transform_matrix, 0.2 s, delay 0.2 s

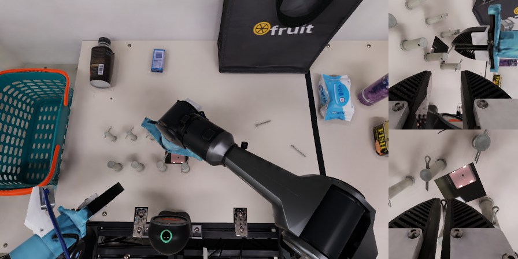R 245 46 73, 6 17 -98, -47 -87 -17, 7. L 122 162 155, 64 -55 -54, 20 -56 81, 32. Camera 107 -24 691, 29 1 -96, 1 -100 -1
right matrix: 0.882 -0.468 0.057 0.245 -0.470 -0.867 0.167 0.046 -0.029 -0.174 -0.984 0.073; gripper: 0.007
left matrix: 0.741 0.201 0.640 0.122 0.625 -0.555 -0.549 0.162 0.245 0.807 -0.537 0.155; gripper: 0.032

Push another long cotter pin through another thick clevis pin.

right matrix: 0.880 -0.470 0.063 0.245 -0.474 -0.863 0.174 0.048 -0.027 -0.183 -0.983 0.073; gripper: 0.003
left matrix: 0.740 0.201 0.642 0.122 0.626 -0.554 -0.548 0.161 0.246 0.808 -0.536 0.155; gripper: 0.033
